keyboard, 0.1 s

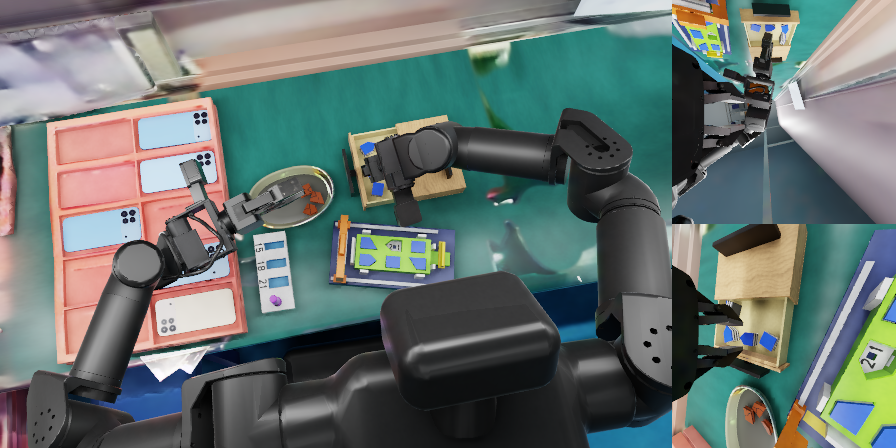R 94 1108 427, -11 94 32, -95 0 -33, 34. L -72 870 293, 89 -7 45, 0 -99 -16, 37. Camera 1175, 0 97 26, 100 0 0

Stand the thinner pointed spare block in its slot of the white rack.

R> a2 f6 s1 e1
